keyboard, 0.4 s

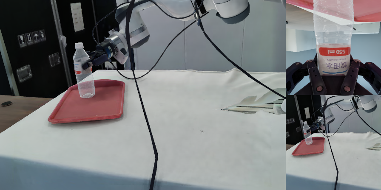R -275 251 973, -68 24 -69, 71 -1 -70, 61. Camera 391, -3 38 92, 100 8 0

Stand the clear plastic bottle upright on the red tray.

> x25
